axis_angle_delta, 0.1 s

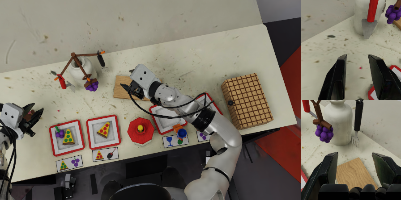R 385 -20 130, 63 65 -42, 73 -68 3, 46. L 350 265 117, 69 -55 -47, -63 -78 -1, 27. Camera 68 -26 935, 28 -6 -96, -20 -98 0

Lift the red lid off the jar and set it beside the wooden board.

right position: -2.6 -2.0 0.5; rotation: -0.06 0.37 0.93 2.4; gripper: 4.6
left position: -1.5 2.6 -0.5; rotation: -0.07 -0.08 0.99 5.4; gripper: 3.0
